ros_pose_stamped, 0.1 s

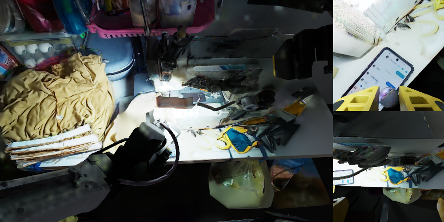R 272 -269 400, 48 1 -88, 3 -100 0, 94. L 241 -12 104, 49 -45 -75, -71 -71 -4, 19. Camera 57 2 639, 49 -6 -87, -7 -100 3
right_pose: {position: {x: 0.2723, y: -0.2693, z: 0.3998}, orientation: {x: -0.968, y: -0.014, z: -0.249, w: 0.002}}
right_gripper: {position: 0.0939}
left_pose: {position: {x: 0.2409, y: -0.0115, z: 0.1042}, orientation: {x: 0.861, y: -0.364, z: 0.335, w: 0.117}}
left_gripper: {position: 0.0187}

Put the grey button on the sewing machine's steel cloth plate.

right_pose: {position: {x: 0.2723, y: -0.2693, z: 0.3999}, orientation: {x: -0.968, y: -0.014, z: -0.249, w: 0.002}}
right_gripper: {position: 0.0940}
left_pose: {position: {x: 0.2538, y: 0.0234, z: 0.1155}, orientation: {x: 0.854, y: -0.364, z: 0.355, w: 0.115}}
left_gripper: {position: 0.0158}
